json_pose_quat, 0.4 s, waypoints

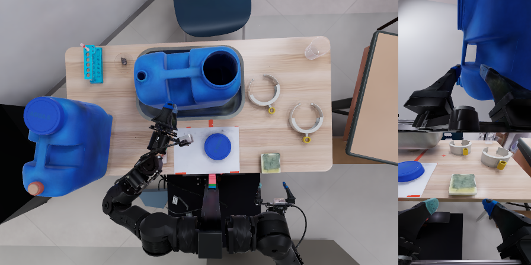R 45 -258 50, 92 2 -38, 2 -100 0, 93. L 374 117 395, 94 -34 -10, -12 -6 -99, 39. Camera 304 0 1214, -2 5 -100, -3 -100 -4
{"right": {"position": [0.045, -0.258, 0.050], "rotation": [0.004, -0.831, -0.007, -0.556], "gripper": 0.093}, "left": {"position": [0.374, 0.117, 0.395], "rotation": [0.359, -0.455, 0.584, -0.568], "gripper": 0.039}}

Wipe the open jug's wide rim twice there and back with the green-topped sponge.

{"right": {"gripper": 0.094}, "left": {"position": [0.392, 0.123, 0.401], "rotation": [0.393, -0.438, 0.584, -0.559], "gripper": 0.038}}
